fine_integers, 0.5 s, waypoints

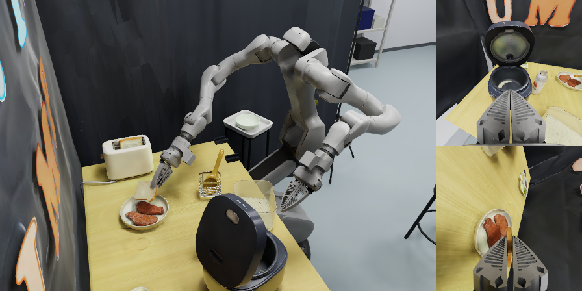R 670 76 125, 70 44 -56, 49 27 83, 13. L 297 499 257, 78 28 -56, 34 -94 0, 0. Camera 813 1248 1123, -29 -77 -56, -94 35 0
66987,7573,12528,12193,21156,11425,1313,29739,49878,25726,-25999,-4482,-13856,0

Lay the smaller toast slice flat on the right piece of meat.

67006,8463,11495,11664,21441,11363,0,29738,49871,25720,-26009,-4486,-13848,0
